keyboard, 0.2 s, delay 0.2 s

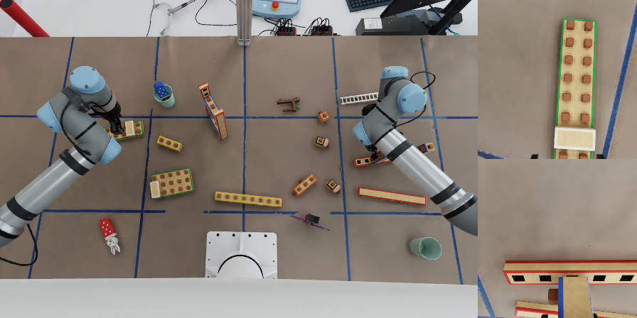R 511 1032 266, 10 70 -70, 99 0 15, 43. L -467 970 379, -14 99 -2, -25 -1 97, 57. Camera 1103, -2 97 24, 100 2 0

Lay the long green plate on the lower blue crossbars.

R> x40 L> a1 f1
